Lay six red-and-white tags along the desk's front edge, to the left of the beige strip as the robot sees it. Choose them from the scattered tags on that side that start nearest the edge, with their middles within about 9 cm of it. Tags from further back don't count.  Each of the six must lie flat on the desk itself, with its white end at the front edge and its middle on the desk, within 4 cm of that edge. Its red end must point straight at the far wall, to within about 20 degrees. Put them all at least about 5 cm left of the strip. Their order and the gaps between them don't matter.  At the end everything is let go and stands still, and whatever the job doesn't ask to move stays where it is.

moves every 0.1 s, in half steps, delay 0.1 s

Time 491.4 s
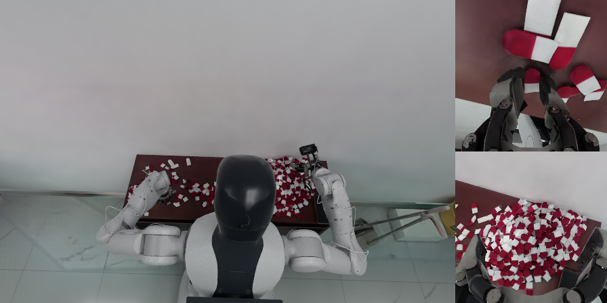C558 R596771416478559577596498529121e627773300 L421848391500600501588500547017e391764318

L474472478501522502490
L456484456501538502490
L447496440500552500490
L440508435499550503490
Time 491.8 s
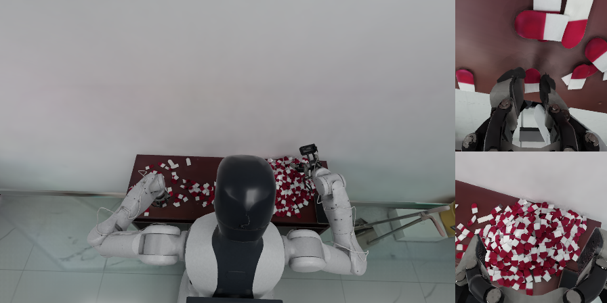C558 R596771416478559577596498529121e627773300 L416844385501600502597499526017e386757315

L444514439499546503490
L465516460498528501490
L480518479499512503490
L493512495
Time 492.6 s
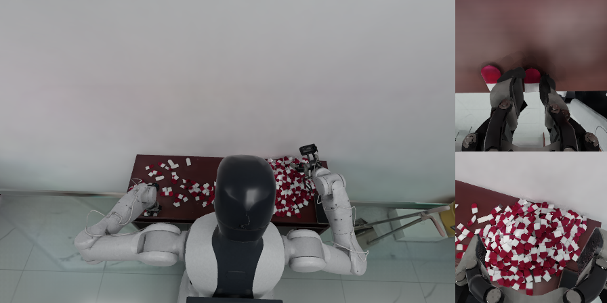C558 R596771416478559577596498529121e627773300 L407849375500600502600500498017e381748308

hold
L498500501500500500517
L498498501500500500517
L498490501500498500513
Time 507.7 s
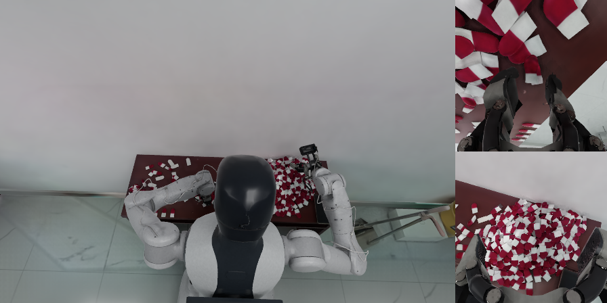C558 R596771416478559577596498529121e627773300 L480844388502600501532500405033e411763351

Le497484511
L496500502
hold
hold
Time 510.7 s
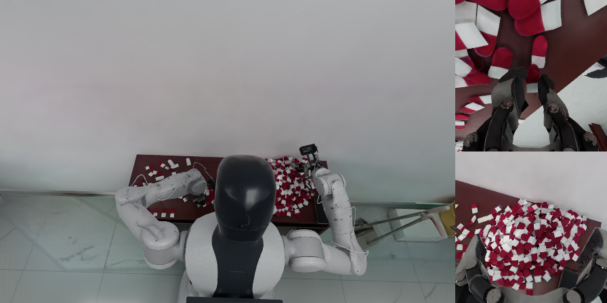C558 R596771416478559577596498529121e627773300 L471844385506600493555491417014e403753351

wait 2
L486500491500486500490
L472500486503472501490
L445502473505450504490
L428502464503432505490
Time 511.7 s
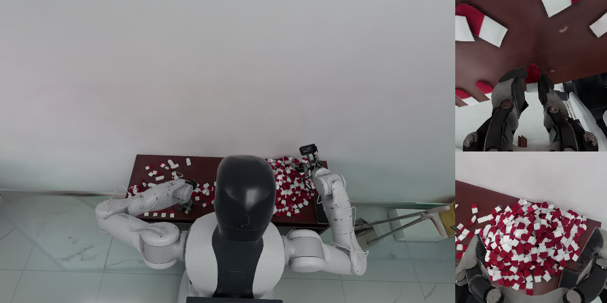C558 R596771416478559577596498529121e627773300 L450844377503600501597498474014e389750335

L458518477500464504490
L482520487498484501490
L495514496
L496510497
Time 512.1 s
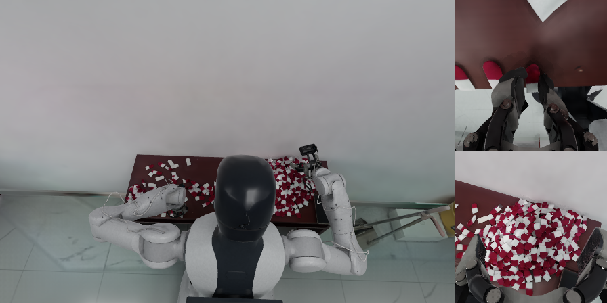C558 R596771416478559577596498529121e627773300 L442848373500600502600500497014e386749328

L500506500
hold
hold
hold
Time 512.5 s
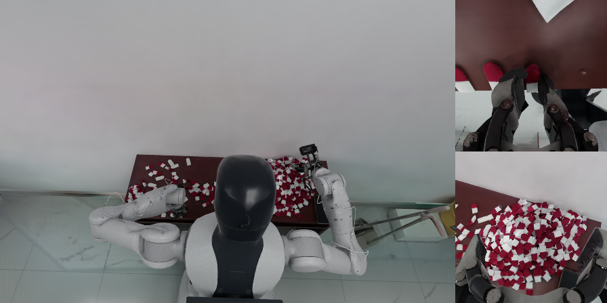C558 R596771416478559577596498529121e627773300 L442849373500600502600500498014e386750328

L502500499500502500521
L502500499500500500521
L499490498500500500516
L499482498
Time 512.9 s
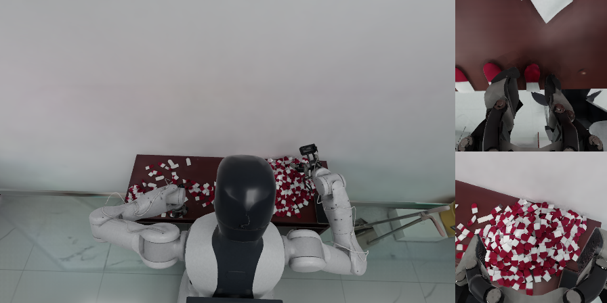C558 R596771416478559577596498529121e627773300 L442848373500600502600500498032e386750328

L513476507500512500500
L529474516501524502500
L561482529502548499500
L581492536502564499500
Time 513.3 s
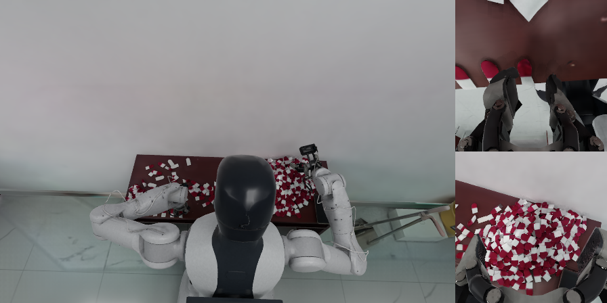C558 R596771416478559577596498529121e627773300 L447845374500600501599500484033e388749332

L593496543500574500500
L599496544500580500500
L594496547503576501500
L585498543503570501500
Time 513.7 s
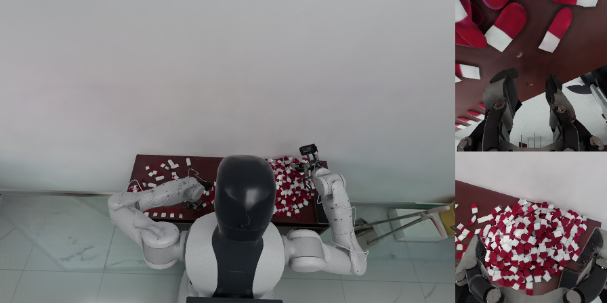C558 R596771416478559577596498529121e627773300 L467844382502600500576499434033e399754346

L561498533503552501500
L541498526501534502500
L517498514501516502500
L504498507
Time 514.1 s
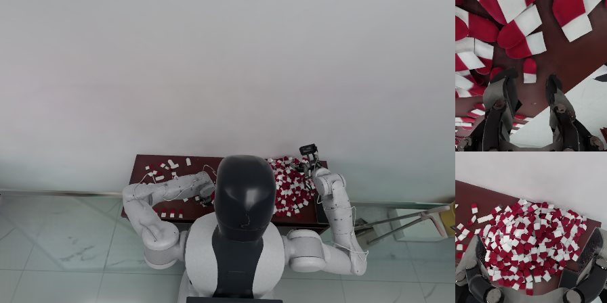C558 R596771416478559577596498529121e627773300 L480844387502600500549499413033e409755355

L496500502
L496498502
L497498504
L497498504
L497498504
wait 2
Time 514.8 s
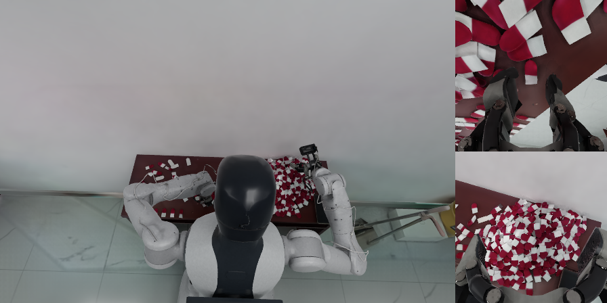C558 R596771416478559577596498529121e627773300 L479844387502600501549500413033e410755356

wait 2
L497510499
L496520500
L496524497
L502524495
L504518495e507494510
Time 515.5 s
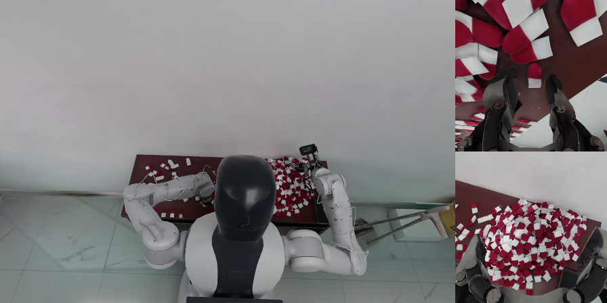C558 R596771416478559577596498529121e627773300 L478847388501600501549501413033e410755356

L503512496e507490512
hold
hold
hold
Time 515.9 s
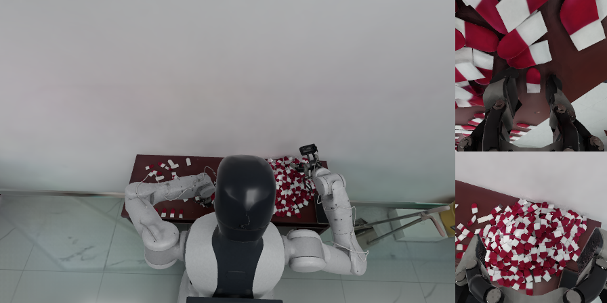C558 R596771416478559577596498529121e627773300 L479849388501600501548500413033e411754357

hold
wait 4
L501502497500502500475
L501502497500502500475
L501502497498502501484
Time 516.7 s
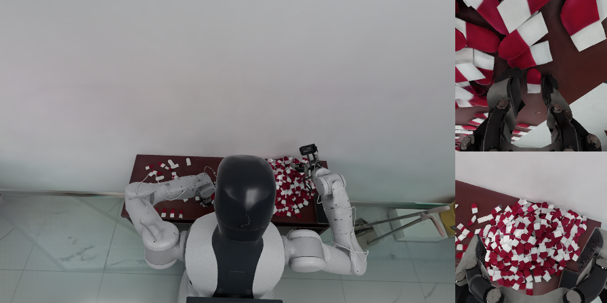C558 R596771416478559577596498529121e627773300 L479849388501600501548500412020e411754357

L502500499500500500494
L502500499500500500494
L501500497500500500494
L501490497
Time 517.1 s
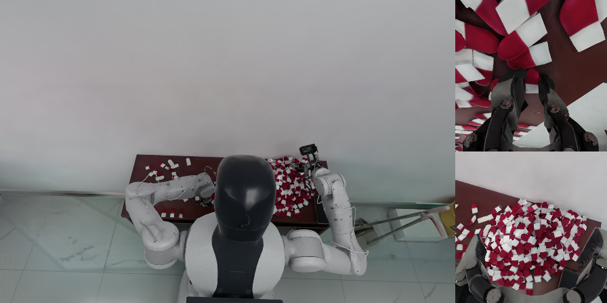C558 R596771416478559577596498529121e627773300 L479849388501600501548500412015e411754357

L499480498
L490474499500490500490
L483470498502478499490
L467482486500460500490
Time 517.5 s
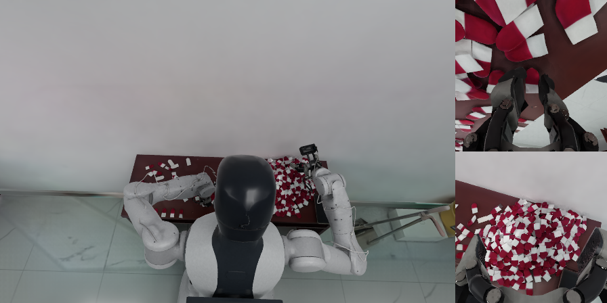C558 R596771416478559577596498529121e627773300 L478846386501600501552500415015e409753356

L455492476500446500490e459490470
L445500466500434500490e450492459
L440500464500428500490
L441502462500428500490
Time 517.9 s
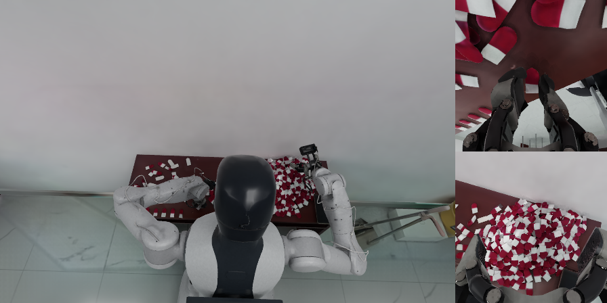C558 R596771416478559577596498529121e627773300 L468844382501600502583500444015e401752349

L443502465500430500490
L452508469499442498490
L459514474500452500490
L475518484498472501490
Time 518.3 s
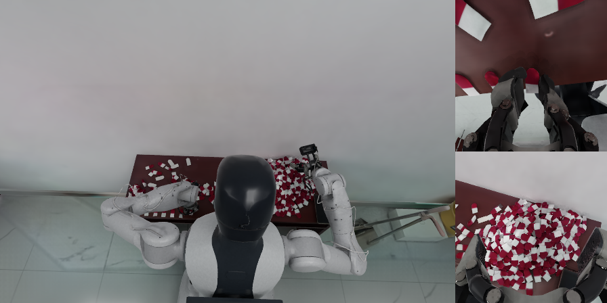C558 R596771416478559577596498529121e627773300 L456845375500600502599500488015e393752338

L488518491498488501490e497520477
L496512500e500518484
L503510496
L500504500
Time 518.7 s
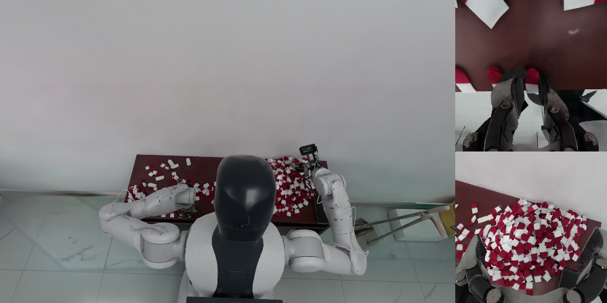C558 R596771416478559577596498529121e627773300 L454848373500600501600500497015e392755334

hold
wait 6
L498500501500500500519
L500500500500500500519
L500490500500500500515
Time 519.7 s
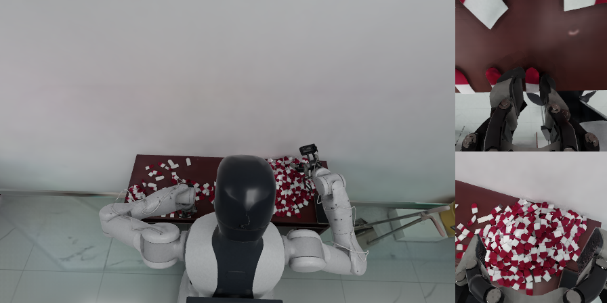C558 R596771416478559577596498529121e627773300 L454849374500600501600500497024e392755334

L500480500
L486458508
L471442513
L447428524502504499500
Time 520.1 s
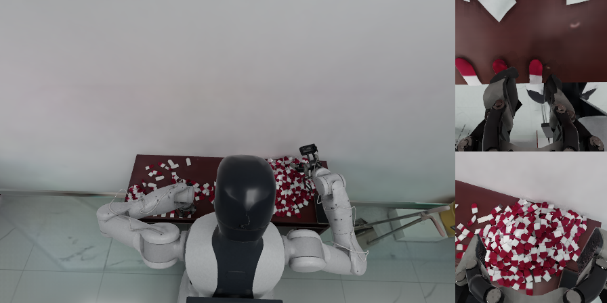C558 R596771416478559577596498529121e627773300 L452844374499600501600501497033e389752333

L429420529502506499500
L419416535
L419414535503504501500e471444459
L439432526
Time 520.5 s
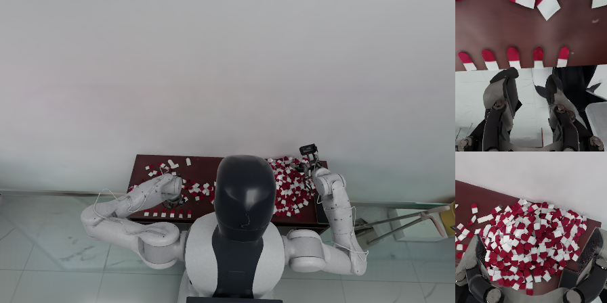C558 R596771416478559577596498529121e627773300 L437828379500600501600500494033e383740327

L457452521
L481478508
L494490506
hold
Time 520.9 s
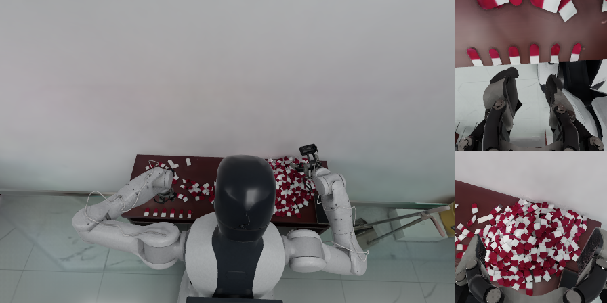C558 R596771416478559577596498529121e627773300 L430820382500600502600501493033e380735323

hold
hold
hold
hold
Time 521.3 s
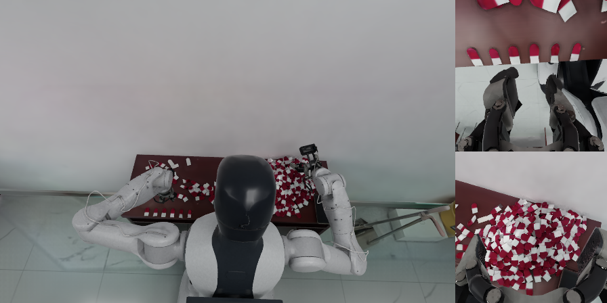C558 R596771416478559577596498529121e627773300 L430820382500600502600501493033e380735323

hold
hold
hold
hold
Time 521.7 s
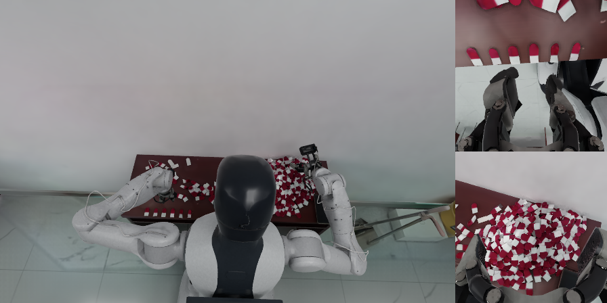C558 R596771416478559577596498529121e627773300 L430820382500600502600500493033e380735323

hold
hold
hold
hold
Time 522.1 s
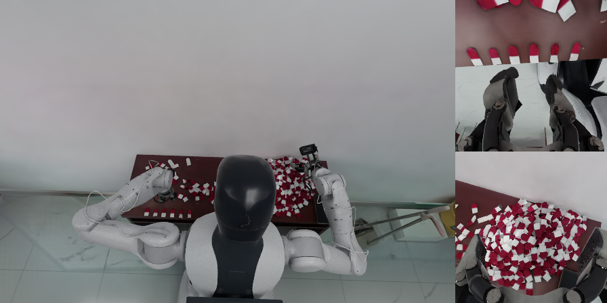C558 R596771416478559577596498529121e627773300 L430820382500600502600500493033e380735323

done
